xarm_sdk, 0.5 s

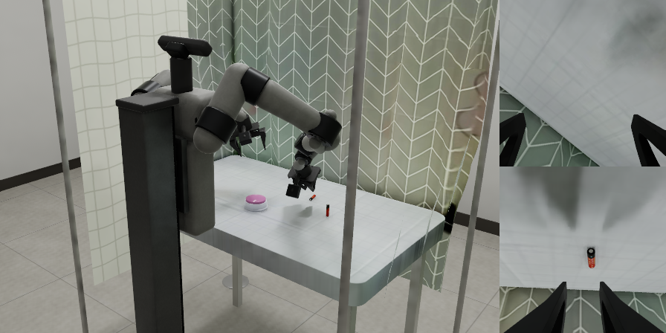R 490 -98 68, 53 7 -85, -14 99 0, 28. L 455 136 169, 28 -16 -95, -60 75 -30, 89. Camera -1063 -1126 824, 72 60 -34, 64 -77 0
right.set_servo_cartesian([490.3, -97.6, 68.4, -179.7, 32.2, -171.7])
right.set_gripper_position(265)
left.set_servo_cartesian([454.7, 136.3, 168.6, -162.7, 6.5, -139.4])
left.set_gripper_position(845)

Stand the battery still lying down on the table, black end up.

right.set_servo_cartesian([500.6, -87.0, 60.1, -180.0, 31.3, -168.0])
right.set_gripper_position(274)
left.set_servo_cartesian([454.7, 136.4, 168.6, -162.7, 6.5, -139.4])
